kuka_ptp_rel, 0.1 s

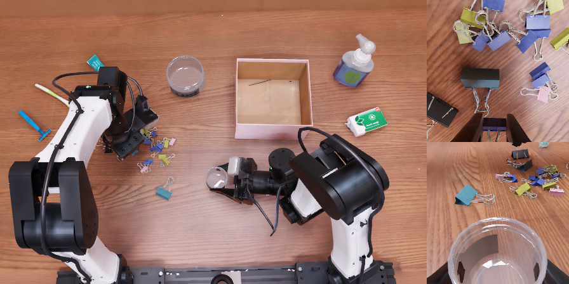R joints 29 121 20 74 -48 -20, 235 21 31, 17 94 -30, 98 -18 -1, 50. L joints -1 105 71 -57 -1 45, 316 243 63, -3 0 -100, -72 -69 2, 18. Camera 25 32 908, 33 0 -94, -3 -100 -1

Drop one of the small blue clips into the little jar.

R: GRIP(44.5)
L: PTP_REL {A1 0.01, A2 -0.07, A3 -0.05, A4 0.06, A5 0.00, A6 0.01}
L: GRIP(11.8)
